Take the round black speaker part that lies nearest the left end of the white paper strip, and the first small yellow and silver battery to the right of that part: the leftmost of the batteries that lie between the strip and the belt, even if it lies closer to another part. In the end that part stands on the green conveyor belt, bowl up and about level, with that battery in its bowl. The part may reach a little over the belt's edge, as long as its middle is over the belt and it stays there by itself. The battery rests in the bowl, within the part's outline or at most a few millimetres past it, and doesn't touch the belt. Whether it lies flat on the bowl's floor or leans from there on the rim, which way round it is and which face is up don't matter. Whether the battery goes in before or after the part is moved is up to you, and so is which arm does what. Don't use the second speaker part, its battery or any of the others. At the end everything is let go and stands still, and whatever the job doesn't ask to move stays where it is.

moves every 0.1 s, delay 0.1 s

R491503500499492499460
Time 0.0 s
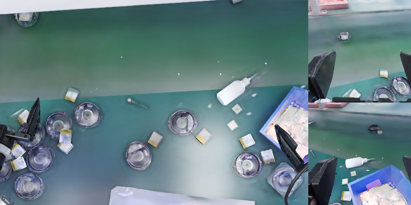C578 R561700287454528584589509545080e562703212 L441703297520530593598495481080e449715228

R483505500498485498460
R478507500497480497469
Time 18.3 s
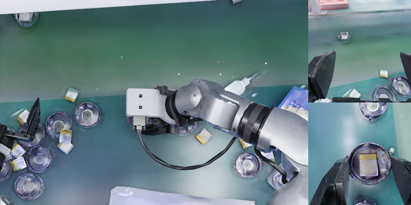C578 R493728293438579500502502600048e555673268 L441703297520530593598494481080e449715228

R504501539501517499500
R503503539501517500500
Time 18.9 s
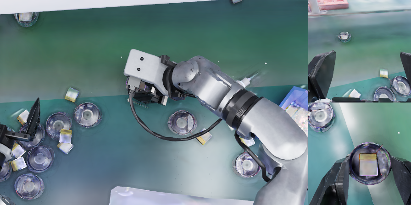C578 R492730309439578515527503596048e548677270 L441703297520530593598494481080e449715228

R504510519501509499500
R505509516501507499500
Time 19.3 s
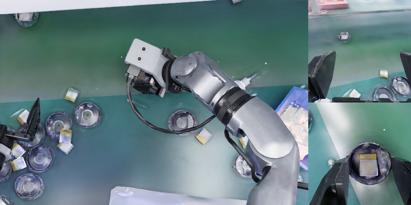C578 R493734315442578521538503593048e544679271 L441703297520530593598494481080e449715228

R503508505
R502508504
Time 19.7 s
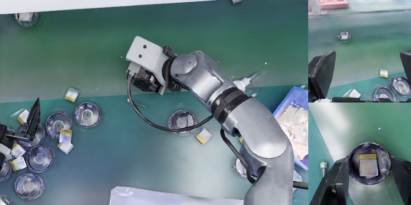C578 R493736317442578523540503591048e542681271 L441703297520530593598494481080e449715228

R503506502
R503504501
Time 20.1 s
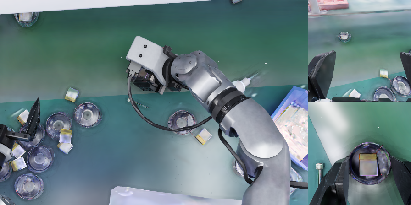C578 R493737318442578523541503591048e541682271 L441703297520530593598494481080e449715228

R502502501
R502502500
hold
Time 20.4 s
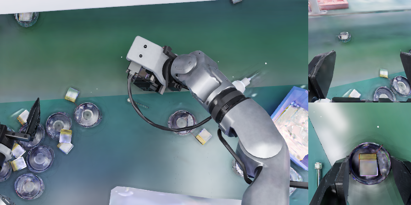C578 R493738318442578523541503591048e541682271 L441703297520530593598494481080e449715228

hold
hold
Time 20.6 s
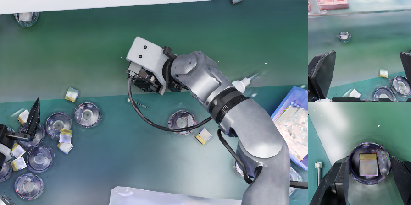C578 R493738318442578523540502592048e541682271 L441703297520530593598494481080e449715228

hold
hold
R501500501500500499516
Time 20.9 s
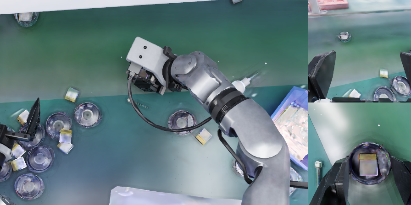C578 R493738318443579523540502592048e541682271 L441703297520530593598494481080e449715228

R500500501500500499516
R502491500500501500511
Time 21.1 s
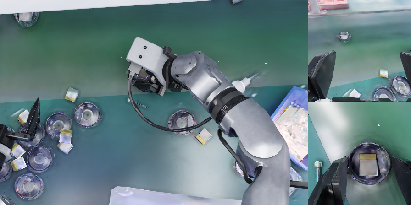C578 R494738318443579523540502592057e541682271 L441703297520530593598494481080e449715228

R504483498
R511466490
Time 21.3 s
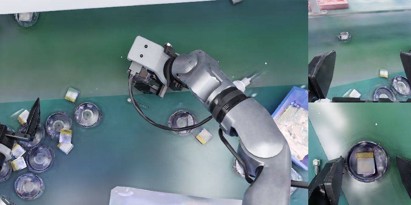C578 R495737318444580524540501592063e542680271 L441703297520530593598494481080e449715228

R520454486
R511466486
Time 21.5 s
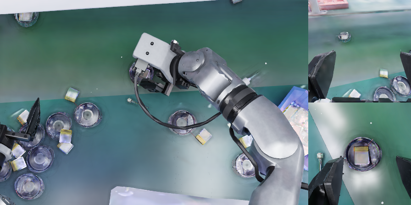C578 R499730318445580525541499591063e547677270 L441703297520530593598494481080e449715228

R500484490498498502500
R492496495499498502500
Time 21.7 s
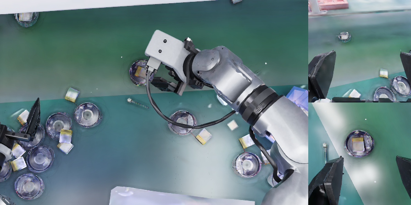C578 R503725317446580526542499591063e552673269 L441703297520530593598494481080e449715228

R496497499
R496497500
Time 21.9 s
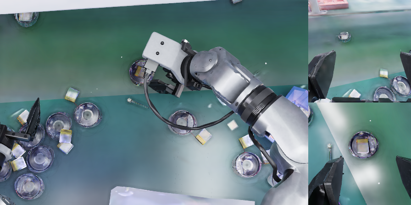C578 R502725315445580524540500592063e552673269 L441703297520530593598494481080e449715228

R497497500
R498498500
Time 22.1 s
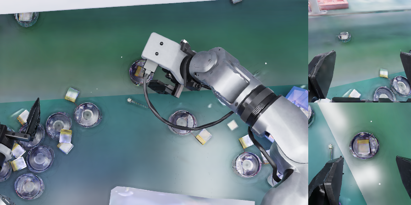C578 R501725315445580524540500592063e552673269 L441703297520530593598494481080e449715228

R498499500
hold
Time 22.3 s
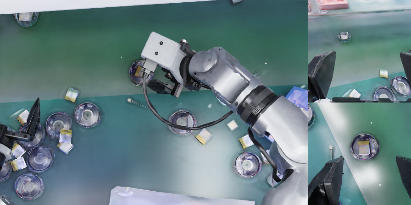C578 R501724315444579524540500592063e552673269 L441703297520530593598494481080e449715228

hold
hold
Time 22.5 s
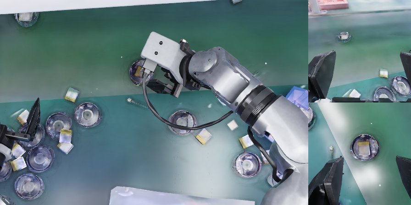C578 R501724315444579524540501592063e552673269 L441703297520530593598494481080e449715228

hold
hold
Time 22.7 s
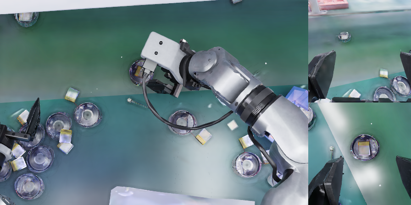C578 R501724315444579524540501592063e552673269 L441703297520530593598494481080e449715228

hold
hold
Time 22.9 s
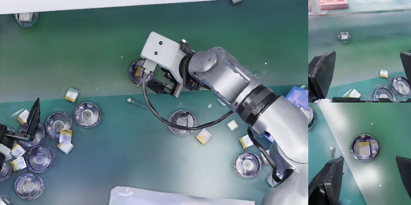C578 R501724315444579524540501592063e552673269 L441703297520530593598494481080e449715228

hold
hold
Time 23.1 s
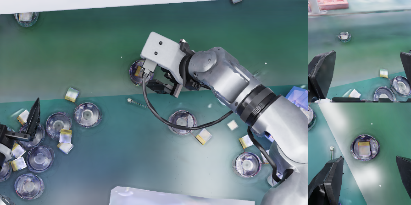C578 R501724315444579524540501592063e552673269 L441703297520530593598494481080e449715228

hold
hold
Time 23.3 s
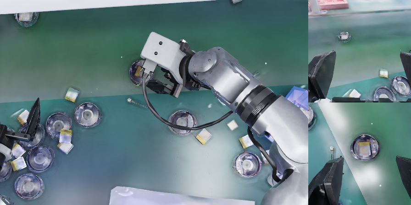C578 R501724315444579524540501592063e552673269 L441703297520530593598494481080e449715228

hold
hold
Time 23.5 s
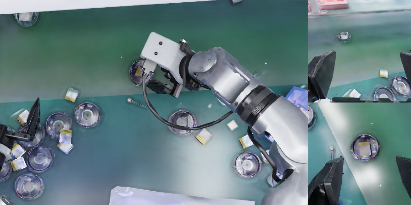C578 R501724315444579524540501592063e552673269 L441703297520530593598494481080e449715228

done
